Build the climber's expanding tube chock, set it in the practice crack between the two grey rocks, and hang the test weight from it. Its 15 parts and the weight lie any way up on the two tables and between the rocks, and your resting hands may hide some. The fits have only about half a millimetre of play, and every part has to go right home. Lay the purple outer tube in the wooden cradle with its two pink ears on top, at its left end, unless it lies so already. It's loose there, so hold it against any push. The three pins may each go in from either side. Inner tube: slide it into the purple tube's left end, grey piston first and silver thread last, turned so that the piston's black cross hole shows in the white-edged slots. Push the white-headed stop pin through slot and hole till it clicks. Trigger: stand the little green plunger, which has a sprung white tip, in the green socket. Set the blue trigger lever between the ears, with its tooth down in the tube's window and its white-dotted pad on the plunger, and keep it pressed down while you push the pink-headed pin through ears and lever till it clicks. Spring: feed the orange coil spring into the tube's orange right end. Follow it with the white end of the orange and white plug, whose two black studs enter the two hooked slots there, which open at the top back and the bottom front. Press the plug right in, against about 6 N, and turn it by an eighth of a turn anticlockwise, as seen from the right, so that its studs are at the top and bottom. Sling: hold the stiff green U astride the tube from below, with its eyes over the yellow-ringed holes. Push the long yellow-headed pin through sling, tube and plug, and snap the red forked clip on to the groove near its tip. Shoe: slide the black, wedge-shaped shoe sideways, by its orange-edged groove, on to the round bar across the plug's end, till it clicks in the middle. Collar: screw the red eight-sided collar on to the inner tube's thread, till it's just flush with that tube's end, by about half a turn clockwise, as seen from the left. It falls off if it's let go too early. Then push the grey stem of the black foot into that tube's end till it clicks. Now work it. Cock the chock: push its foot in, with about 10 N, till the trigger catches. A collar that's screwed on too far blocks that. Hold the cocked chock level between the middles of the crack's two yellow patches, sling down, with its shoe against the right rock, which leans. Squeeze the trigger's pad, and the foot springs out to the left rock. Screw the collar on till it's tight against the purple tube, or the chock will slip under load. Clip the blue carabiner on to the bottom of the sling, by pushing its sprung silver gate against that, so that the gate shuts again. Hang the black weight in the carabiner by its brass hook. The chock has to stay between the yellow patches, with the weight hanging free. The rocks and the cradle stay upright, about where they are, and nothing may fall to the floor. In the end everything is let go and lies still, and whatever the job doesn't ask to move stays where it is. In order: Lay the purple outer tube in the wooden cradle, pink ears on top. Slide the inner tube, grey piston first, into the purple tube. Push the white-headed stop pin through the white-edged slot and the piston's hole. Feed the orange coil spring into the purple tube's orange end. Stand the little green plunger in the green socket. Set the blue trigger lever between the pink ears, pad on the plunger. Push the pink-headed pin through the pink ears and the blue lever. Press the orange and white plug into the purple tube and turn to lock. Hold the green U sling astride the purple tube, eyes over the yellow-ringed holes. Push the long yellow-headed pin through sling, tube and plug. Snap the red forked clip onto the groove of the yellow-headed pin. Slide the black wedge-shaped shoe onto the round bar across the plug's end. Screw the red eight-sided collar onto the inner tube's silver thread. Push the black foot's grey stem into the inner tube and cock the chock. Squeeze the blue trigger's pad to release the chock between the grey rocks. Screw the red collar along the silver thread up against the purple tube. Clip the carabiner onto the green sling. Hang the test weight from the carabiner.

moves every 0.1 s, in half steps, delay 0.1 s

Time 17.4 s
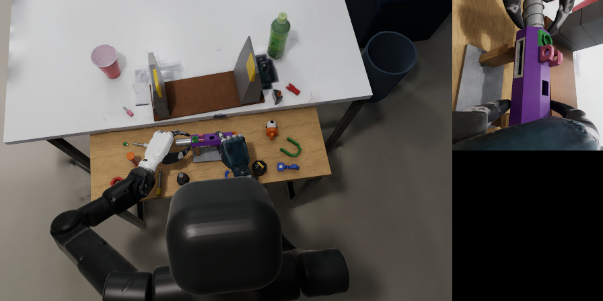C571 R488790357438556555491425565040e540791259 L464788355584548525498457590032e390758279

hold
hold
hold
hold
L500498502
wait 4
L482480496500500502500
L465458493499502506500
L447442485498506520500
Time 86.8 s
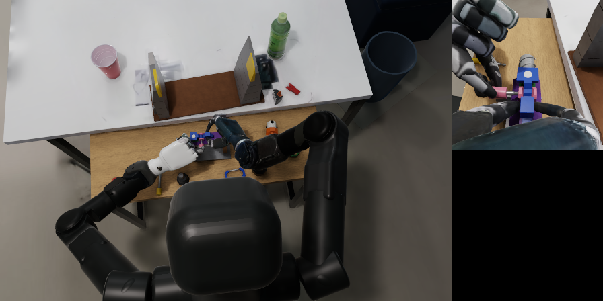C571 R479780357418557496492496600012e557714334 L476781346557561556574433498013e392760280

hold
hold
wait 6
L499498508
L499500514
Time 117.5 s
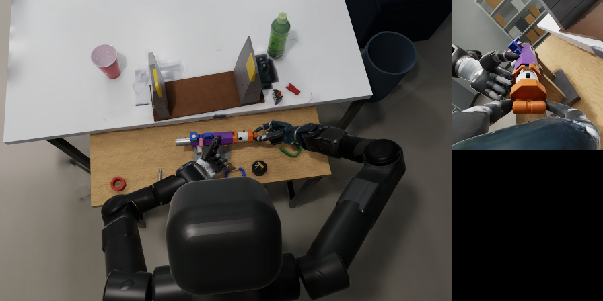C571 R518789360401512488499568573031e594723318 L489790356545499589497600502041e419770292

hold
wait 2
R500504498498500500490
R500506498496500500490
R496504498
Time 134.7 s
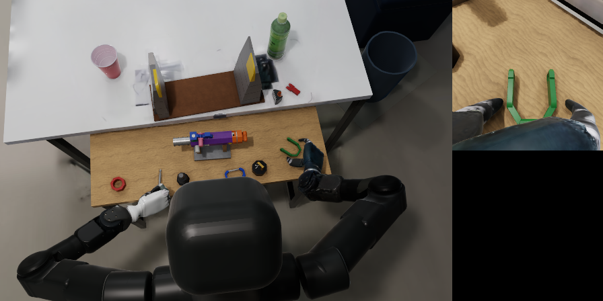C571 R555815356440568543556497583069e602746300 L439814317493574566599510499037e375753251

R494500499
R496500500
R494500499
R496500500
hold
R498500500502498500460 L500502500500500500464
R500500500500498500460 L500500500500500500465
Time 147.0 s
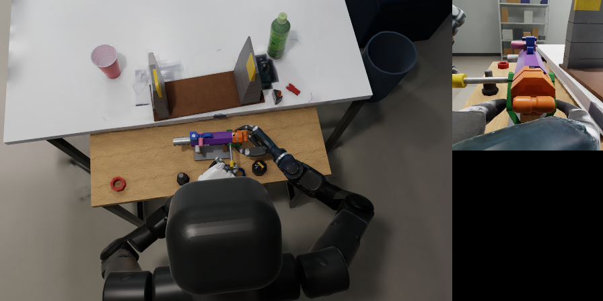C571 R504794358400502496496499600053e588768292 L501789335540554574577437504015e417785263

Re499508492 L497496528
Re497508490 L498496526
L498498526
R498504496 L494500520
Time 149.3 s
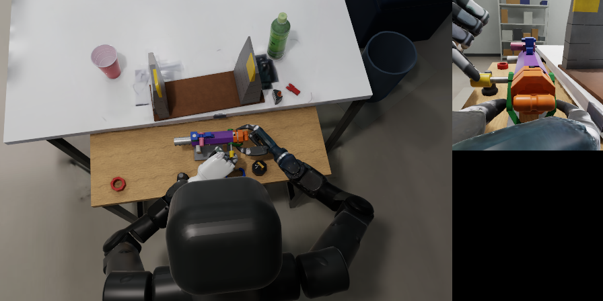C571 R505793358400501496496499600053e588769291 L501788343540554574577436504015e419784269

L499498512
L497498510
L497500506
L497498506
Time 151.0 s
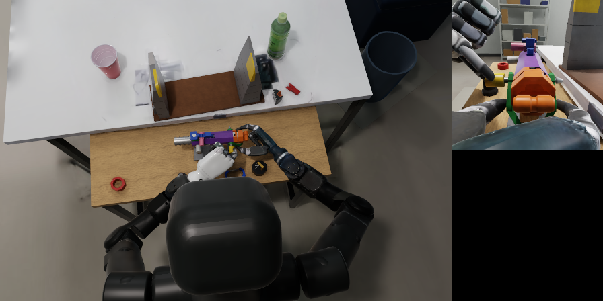C571 R504793358400501496495498600053e588769291 L500788347540553575577436505015e420783271

L506502505
L504502500
L502500498
L501504492
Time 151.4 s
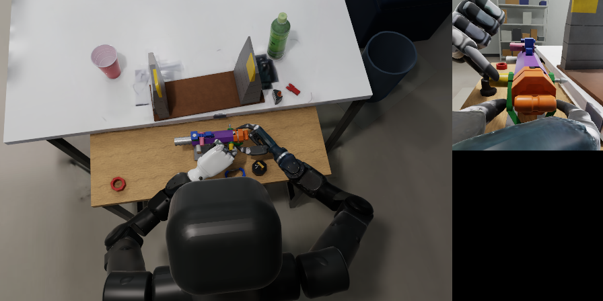C571 R505793359400501496496498600053e587769291 L500788349540553574577436504015e420783273

L501506486
L501506486
L501506488
L501506490
L501506490
L501506492
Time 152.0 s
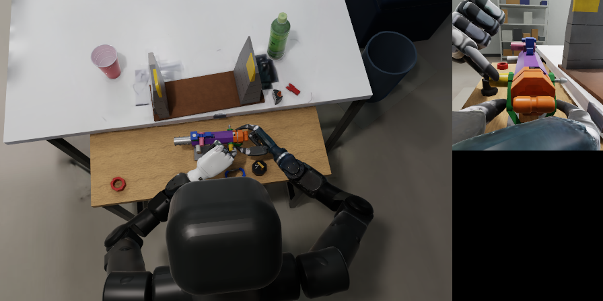C571 R505793358400501496496499600053e587769291 L500788348540553574577436504015e420783272

L503504494
L503502494
L502502496
L502502496
L502502496
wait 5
R500500500498502500519
R500498500500500500519
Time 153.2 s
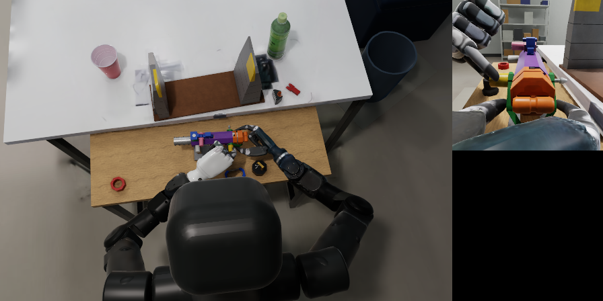C571 R504794358400502495495499600053e587769291 L500788348540553574577436504015e419783272

R500498500500500500511
hold
hold
hold
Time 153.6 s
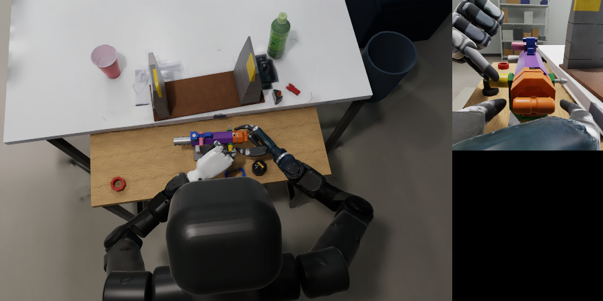C571 R504794358400502496496499600061e587769291 L500788348540553574577436504015e419783272

hold
R496498500
R492498499500498502500
R492498499
R494500501
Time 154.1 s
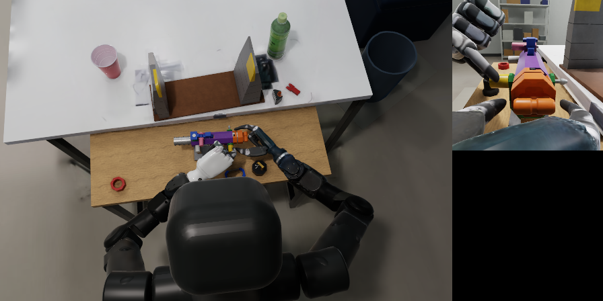C571 R504793358400502495495499600061e587769291 L500788348540553574577436504015e419783272

R496500502
hold
R496498500
R496498500
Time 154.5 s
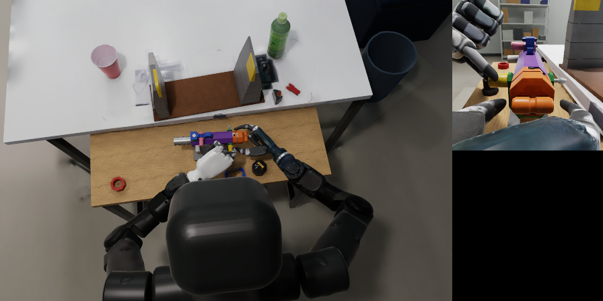C571 R504794358400502495495499600061e587769292 L500788348540553574577436504015e419783272

hold
hold
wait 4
R530500499499500494500
R560502497495502486500
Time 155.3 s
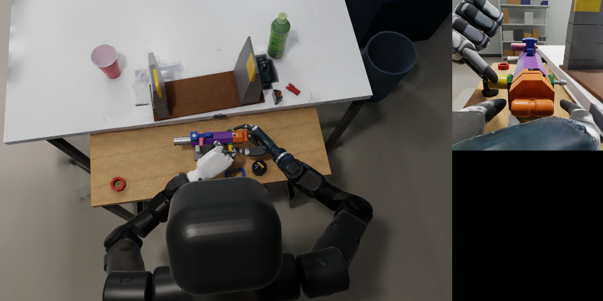C571 R504793358400501495495500600061e588768292 L500788348540553574577436504015e419783272

R589520498495502469500
R603536497494500459500
R606536510498500452500
R600528523505502448500
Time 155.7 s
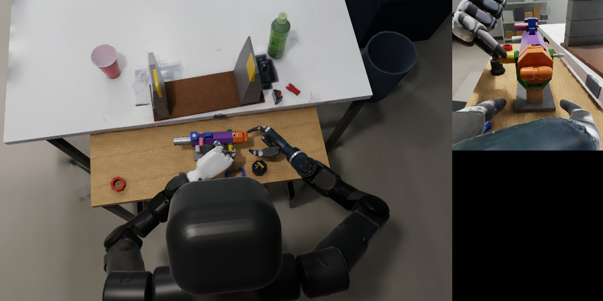C571 R518798357402520494495505600061e597761291 L500788348540553574577436504015e419783272

R592498550512506453500
R584478570518508459500
R573458585521512466500
R566450592521516470500e508440545
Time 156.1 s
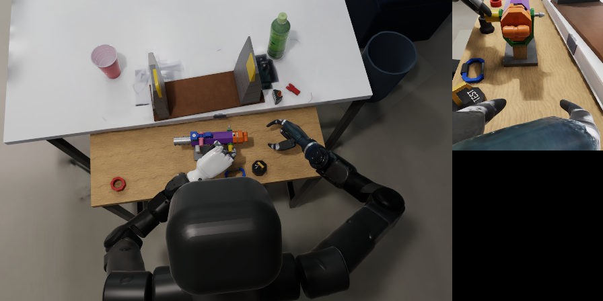C571 R534799366412548500500500600061e603752295 L500788348540553574577436504015e419783272

R560444594520518474500e502442544
R557436598520520476500
R553436597518526482500
R548446591515528485500
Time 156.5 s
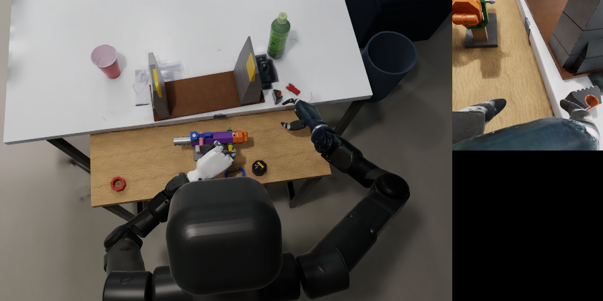C571 R545791383423561517512488599061e603743302 L500788348540553574577436504015e419783272

R549458583509534491500
R547470577503540492500e472468544
R544494564494544497500e465450557
R539502560492544497500
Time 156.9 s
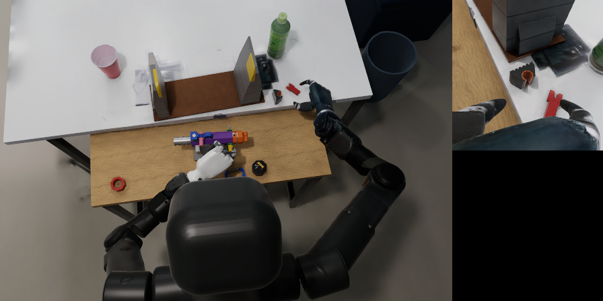C571 R557787397434565537538485592061e598739309 L500788348540553574577436504015e419783272

R522516550490542497500
R503538536486540499500
R482544522488524499500
R472536518492512497500
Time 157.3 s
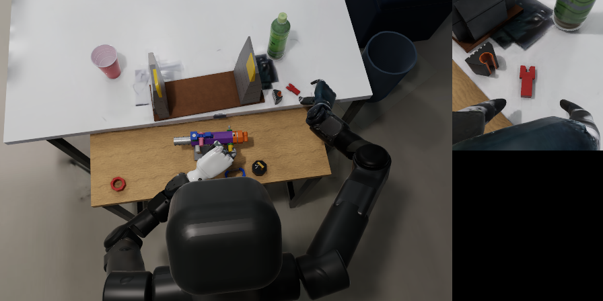C571 R564795404447569549564495577061e589733318 L500788348540553574577436504015e419783272

R479522508496506500500e464502519
R488508503
R496496504
R502496504
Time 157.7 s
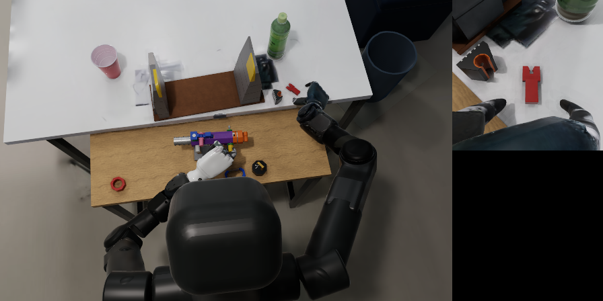C571 R561799405449571548567497575061e582734322 L500788348540553574577436504015e419783272

R504498500
hold
hold
hold
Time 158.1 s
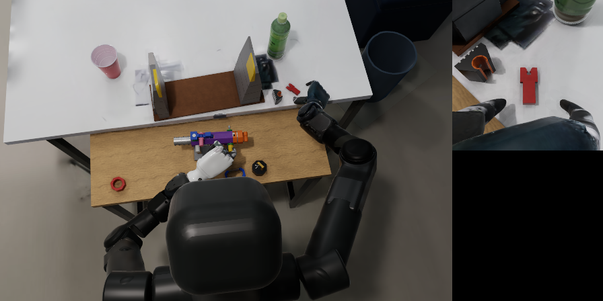C571 R561798406449571549567497574061e582734322 L500788348540553574577436504015e419783272

R494510501500500500470
R489516505500500500470
R488518505500498500487
R486516501e479492512
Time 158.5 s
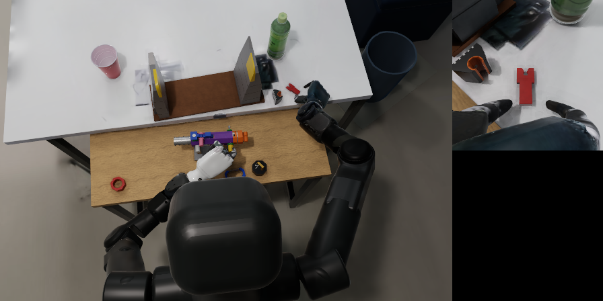C571 R561799407450571550568496574037e581734323 L500788348540553574577436504015e419783272

R490516501e479488514
R491508509
R487502515
R488510505
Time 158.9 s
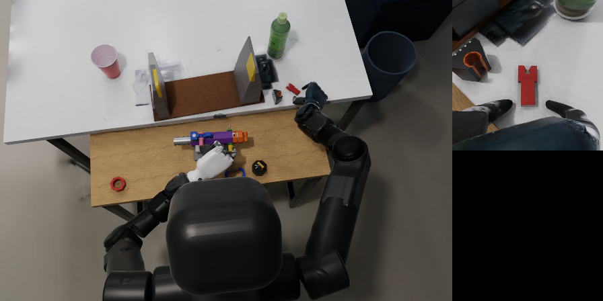C571 R560802407450571549567496574037e577734324 L500788348540553574577436504015e419783272

R490510501
R494506499e489494507
R498504498e493492505
hold
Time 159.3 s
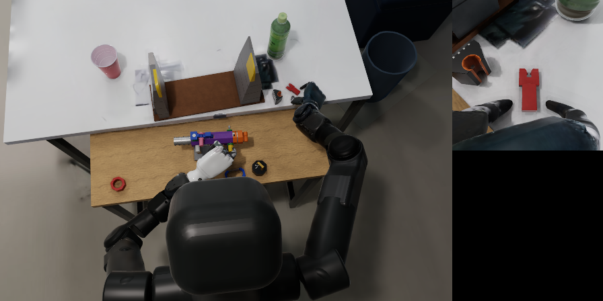C571 R559803408449571549567496574037e575734325 L500788348540553574577436504015e419783272

hold
R498502500498500500465
R498502500498500500465
R498500500500500500490
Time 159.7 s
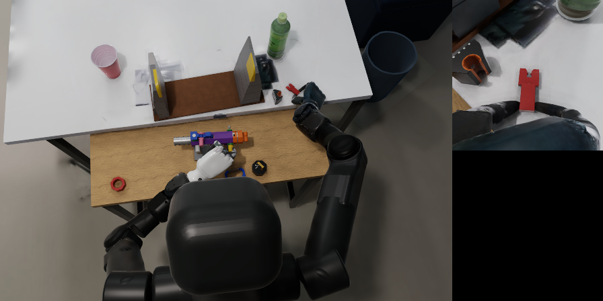C571 R559803408449571549567496575014e575734325 L500788348540553574577436504015e419783272

R500500500500500500490
R500500500500500500490
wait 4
R506472501502498498490
R512444499503496494490
R514432497514478483490
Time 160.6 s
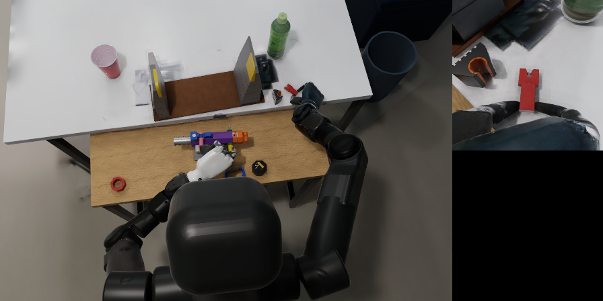C571 R557802407449572547565496576014e576732325 L500788348540553574577436504015e419783272

R516430495524460474490
R516460495516474483490e526456498
R518484498505494494490e506472503
R505486507
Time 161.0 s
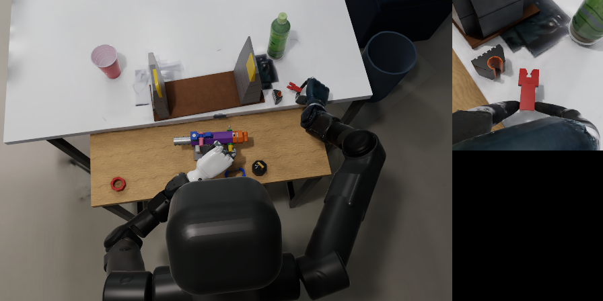C571 R560794405450574545549482585014e583724325 L500788348540553574577436504015e419783272

R495486508
R498494504
hold
Re502500498
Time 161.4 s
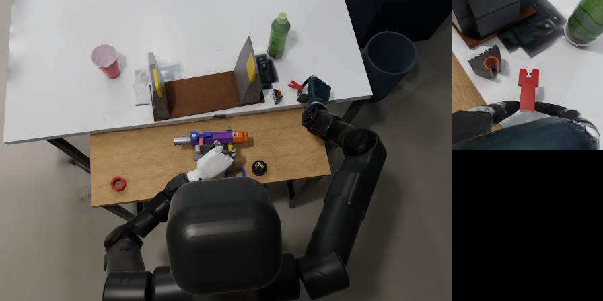C571 R560792406450574546549481585014e582723325 L500788348540553574577436504015e419783272

R496498498502496498490e504502498
R490498495502490496490e509504495
R487500491505486494490e513506493
R489502487505482492490e517508489
R488502483505478488490e519510488
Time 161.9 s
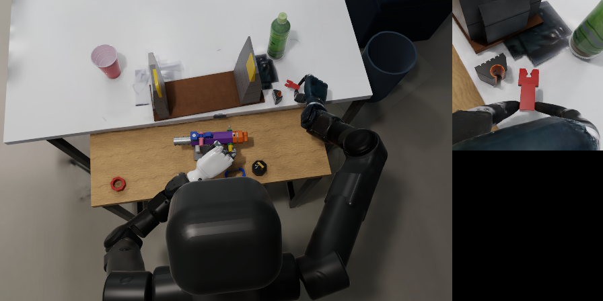C571 R556790406449573544541476588014e583723324 L500788348540553574577436504015e419783272

R486498483507476489490e521510486
R484496480509474487490e524510484
R482494476511474485490e526512482
R482492476513472485490e528512480
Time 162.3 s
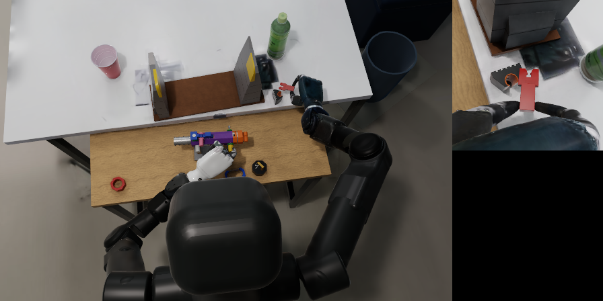C571 R551788403447575540520465591014e587725322 L500788348540553574577436504015e419783272

R482488474514472483490e530512479
R484486472516472483490e530512477
R484482472520472484490e530510477
R487480471520472482490e530510477
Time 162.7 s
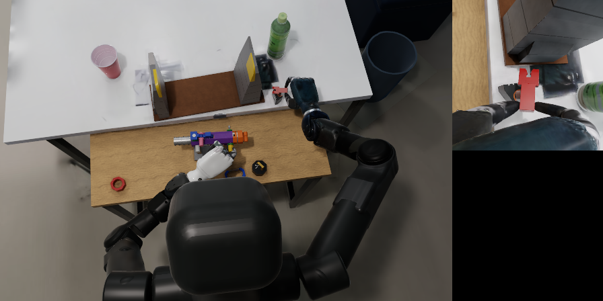C571 R545783400448576539498454589014e591726319 L500788348540553574577436504015e419783272

R487478471522474482490e528508476
R490474473524478482490e528508476
R492476473522480482490e526508476
R494476473522480484490e524506478
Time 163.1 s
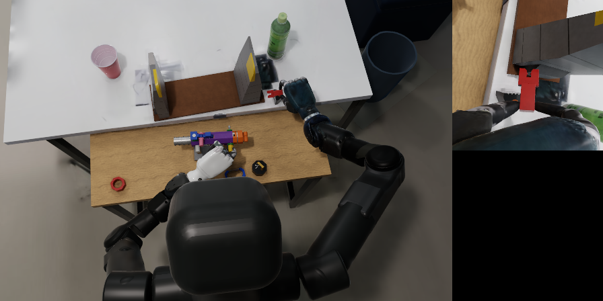C571 R539776394450576542471439574014e597728315 L500788348540553574577436504015e419783272

R498478476522482484490e522504480
R500480478519486486490e520504482
R498482482517490488490e518504484
R499486484513492489490e513504485
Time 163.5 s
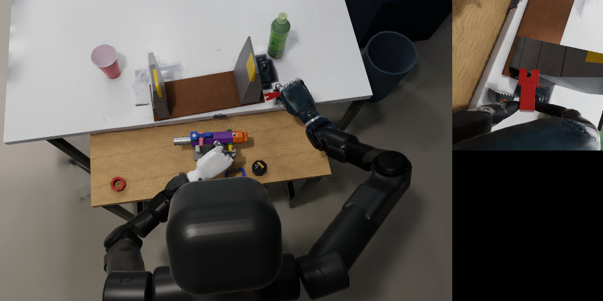C571 R537770390452574548455433559014e600728312 L500788348540553574577436504015e419783272

R501490488509494493490e511502489
R507496493504498496490e509500493
R506502497e504500496
R504502498
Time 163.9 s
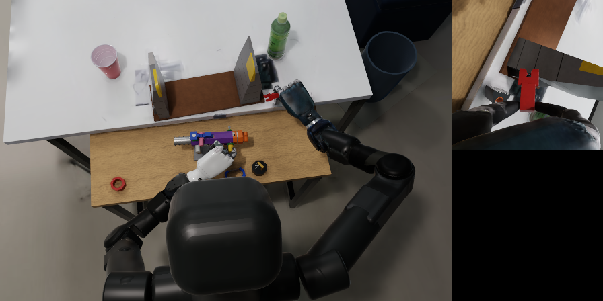C571 R536768388453573550450431553014e602729310 L500788348540553574577436504015e419783272

R504502500
R504502500
R504502500
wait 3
R496502498502498498490e500502500
R485504493505492494490e496508500
R467508485509486493490e492516501
R454512480513482491490e488524503
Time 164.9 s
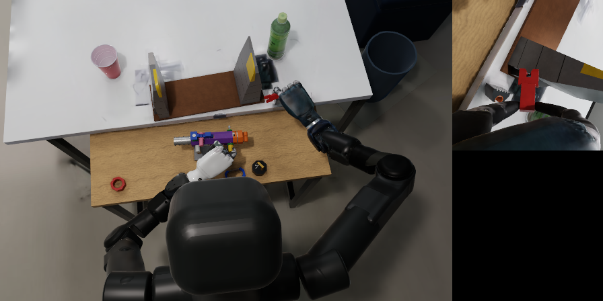C571 R536768387454573551446431549014e602730310 L500788348540553574577436504015e419783272

R438518470515478487490e484534503
R431520466517474486490e480540502
R427524461519474486490e478544500
R428528457520474484490e476546500
